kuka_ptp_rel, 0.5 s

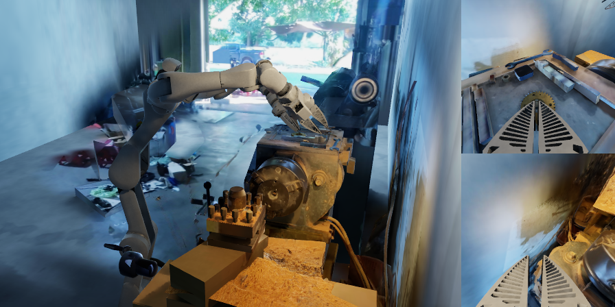R joints 108 -70 -152 -83 -146 -13 -54, 670 -362 470, 64 39 -66, -71 -3 -71, 24. L joints -1 69 30 -118 -83 63 -10, 614 118 322, 54 -59 -60, -73 -68 2, 5. Base. Camera 453 -1864 905, -8 94 -34, 100 9 0

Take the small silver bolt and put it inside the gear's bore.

R: GRIP(24.4)
L: PTP_REL {A1 0.22, A2 -0.77, A3 0.75, A4 0.28, A5 1.06, A6 -0.42, A7 0.18}
L: GRIP(0.5)
